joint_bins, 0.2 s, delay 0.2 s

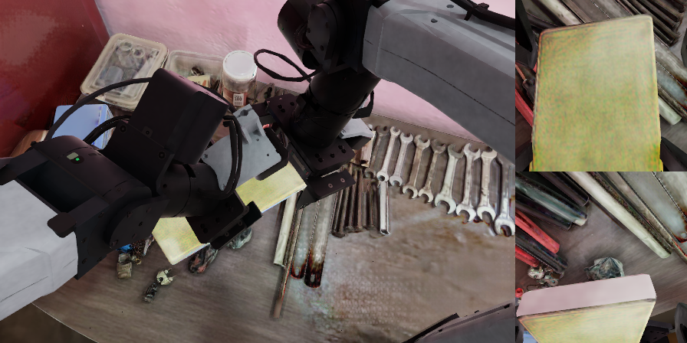R joints 18 97 77 -73 -19 83, 260 -86 124, -15 29 -94, -91 -42 1, 98. L joints -41 79 53 -31 12 20, 237 -23 123, 26 -49 -83, -90 -44 -2, 73. Camera 62 -8 561, 42 -9 -90, -11 -99 5

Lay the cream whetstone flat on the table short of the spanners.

129 128 126 130 128 129 255 128 128 128 128 128 128 83
